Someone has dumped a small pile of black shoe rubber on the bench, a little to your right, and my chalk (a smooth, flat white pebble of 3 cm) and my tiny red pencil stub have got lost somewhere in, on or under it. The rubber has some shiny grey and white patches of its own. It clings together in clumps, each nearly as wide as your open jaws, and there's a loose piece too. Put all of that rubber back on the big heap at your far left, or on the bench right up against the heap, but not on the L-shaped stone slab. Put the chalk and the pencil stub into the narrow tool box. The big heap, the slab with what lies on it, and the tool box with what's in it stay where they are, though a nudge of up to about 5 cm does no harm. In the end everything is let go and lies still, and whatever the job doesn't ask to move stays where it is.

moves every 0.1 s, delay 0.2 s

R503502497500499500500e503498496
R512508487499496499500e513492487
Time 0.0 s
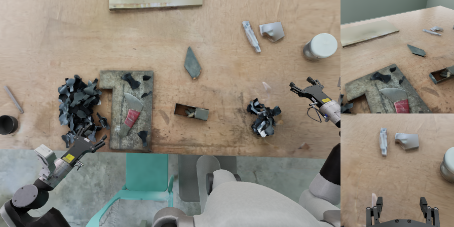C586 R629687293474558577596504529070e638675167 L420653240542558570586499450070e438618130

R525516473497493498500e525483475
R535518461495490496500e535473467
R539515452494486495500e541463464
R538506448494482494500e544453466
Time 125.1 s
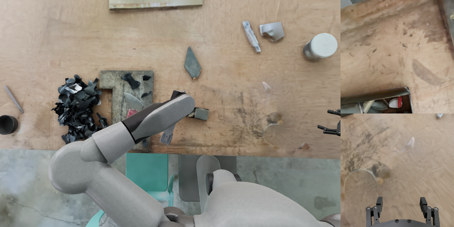C586 R649683252441571538556503583070e671635149 L498701264500600499406500534027e440602224

L500483501500501500524
L500484502501500500512
L500484503
L500486502e501488499
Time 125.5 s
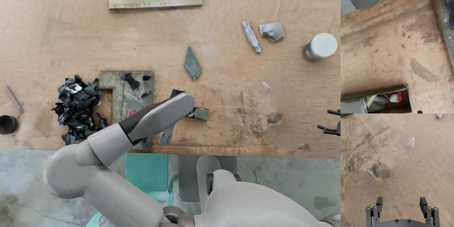C586 R649683252441571538556503583070e671635149 L498695264500600500406500534069e440599222

L500492502e502490500
L500497502
hold
hold
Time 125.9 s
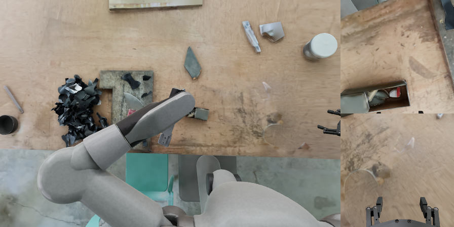C586 R649683252441571538556503583070e671635149 L498692264500600500406500534069e440596222

hold
hold
hold
hold
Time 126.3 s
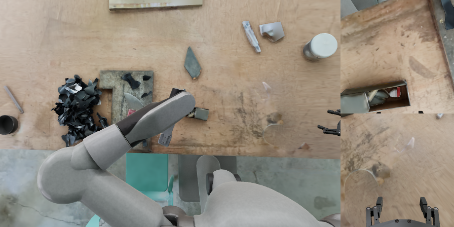C586 R649683252441571538556503583070e671635149 L498692264500600500406500534069e440596222

hold
hold
hold
hold
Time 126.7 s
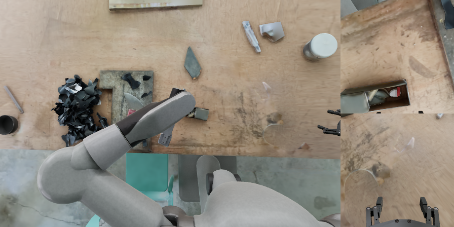C586 R649683252441571538556503583070e671635149 L498692265500600500406500534069e440596222

hold
hold
hold
hold
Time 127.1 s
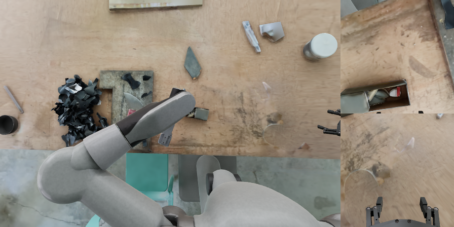C586 R649683252441571538556503583070e671635149 L498692265500600500406500534069e440596222

done
